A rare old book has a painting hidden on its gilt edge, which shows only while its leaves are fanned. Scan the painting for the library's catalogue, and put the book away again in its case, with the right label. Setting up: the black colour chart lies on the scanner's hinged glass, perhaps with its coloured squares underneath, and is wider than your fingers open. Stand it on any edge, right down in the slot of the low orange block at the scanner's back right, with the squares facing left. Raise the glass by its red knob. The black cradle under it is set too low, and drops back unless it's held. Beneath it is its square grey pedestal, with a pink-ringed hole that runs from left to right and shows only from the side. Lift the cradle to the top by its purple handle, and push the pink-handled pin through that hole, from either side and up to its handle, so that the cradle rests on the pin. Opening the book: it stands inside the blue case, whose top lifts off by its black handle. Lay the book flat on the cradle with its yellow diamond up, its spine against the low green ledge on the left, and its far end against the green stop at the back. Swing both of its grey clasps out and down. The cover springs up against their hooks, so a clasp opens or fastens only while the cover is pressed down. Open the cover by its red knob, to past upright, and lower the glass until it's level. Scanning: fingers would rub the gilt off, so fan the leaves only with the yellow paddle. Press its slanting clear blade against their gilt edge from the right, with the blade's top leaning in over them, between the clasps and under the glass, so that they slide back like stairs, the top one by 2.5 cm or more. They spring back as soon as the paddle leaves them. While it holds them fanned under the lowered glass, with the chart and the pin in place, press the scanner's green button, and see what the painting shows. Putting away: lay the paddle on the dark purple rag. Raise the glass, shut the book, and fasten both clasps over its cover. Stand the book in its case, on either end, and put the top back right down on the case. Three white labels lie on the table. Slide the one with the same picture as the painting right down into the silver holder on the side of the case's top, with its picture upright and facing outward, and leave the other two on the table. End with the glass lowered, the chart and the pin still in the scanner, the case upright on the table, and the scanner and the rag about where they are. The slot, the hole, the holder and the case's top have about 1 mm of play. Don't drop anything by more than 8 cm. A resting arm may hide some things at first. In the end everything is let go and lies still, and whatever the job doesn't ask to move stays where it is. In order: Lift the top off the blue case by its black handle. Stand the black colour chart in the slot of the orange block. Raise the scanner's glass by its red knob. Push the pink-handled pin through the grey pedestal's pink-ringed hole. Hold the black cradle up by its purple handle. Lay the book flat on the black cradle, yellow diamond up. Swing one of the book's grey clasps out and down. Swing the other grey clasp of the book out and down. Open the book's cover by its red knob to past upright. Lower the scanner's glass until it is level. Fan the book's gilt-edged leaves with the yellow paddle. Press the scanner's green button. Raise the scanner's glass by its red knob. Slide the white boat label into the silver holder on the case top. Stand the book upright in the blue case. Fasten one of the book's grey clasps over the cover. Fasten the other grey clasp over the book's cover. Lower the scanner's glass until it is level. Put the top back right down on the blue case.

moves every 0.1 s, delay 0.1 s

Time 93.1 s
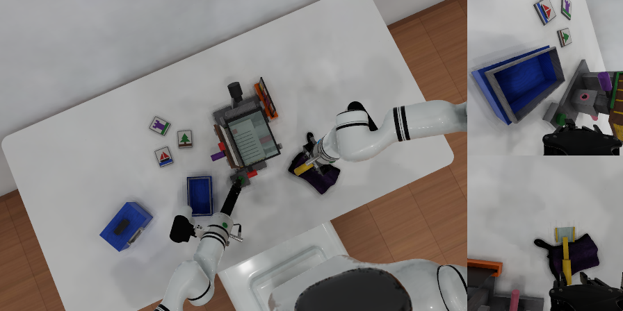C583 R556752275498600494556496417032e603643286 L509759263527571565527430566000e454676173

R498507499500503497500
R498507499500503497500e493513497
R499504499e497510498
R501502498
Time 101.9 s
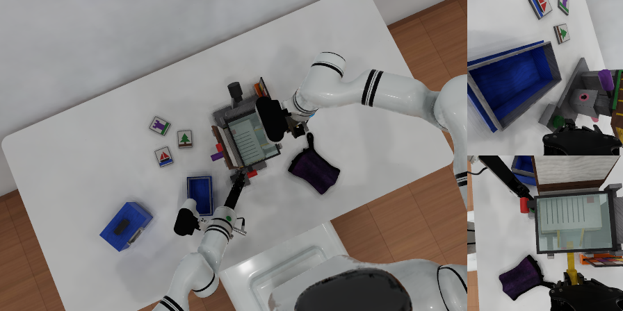C583 R540741297497600493461505592018e589639285 L511761266527571565528430565000e456678176

R494500498
R493499498
R492499497
R492500497
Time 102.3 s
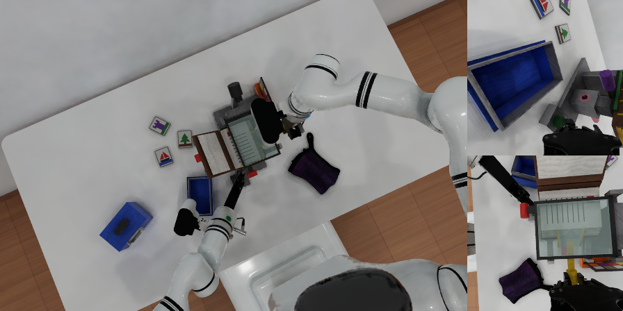C583 R538741297497600493460505592018e587639285 L511761266527571565527430566000e457679176

R491500497
R491500497
R494499498
R497499499
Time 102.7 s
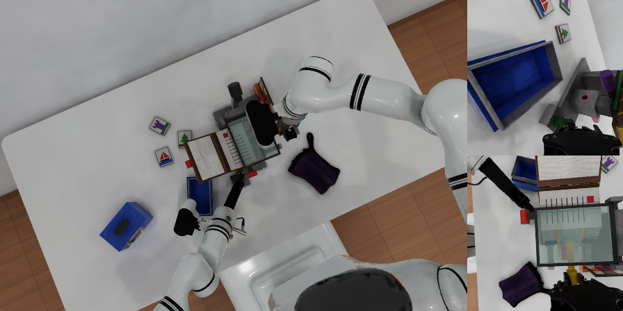C583 R535742296497600493460505592018e585640284 L511761266527571565527430566000e457679176

R498499499
R498500499
R498500499
R498499499
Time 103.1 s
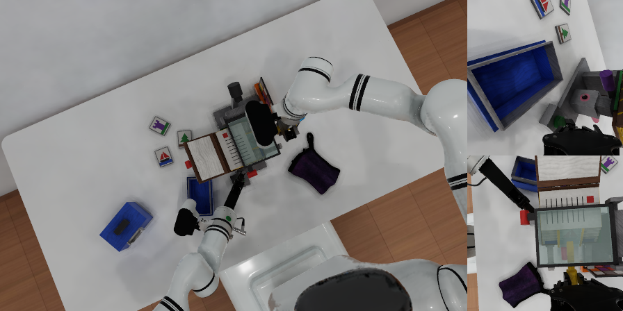C583 R535741296497600494460505592018e584640284 L511761266527571565527430566000e457679175

R498500499
R498500499
R497499499 Le502503496
R495499498 Le502503496
R496499499 L501501498
R497500499
R497500498 L500503500501500501500
